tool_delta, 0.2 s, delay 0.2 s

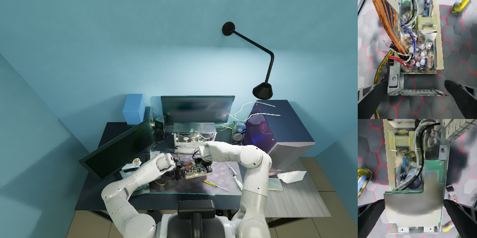R 198 1112 490, 9 100 1, -20 0 98, 82. L 4 1124 453, 41 91 9, 20 0 -98, 82. Camera 1165, -1 76 65, 100 1 0

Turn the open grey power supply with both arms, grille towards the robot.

R500501500500500500496 L500500500500500500496
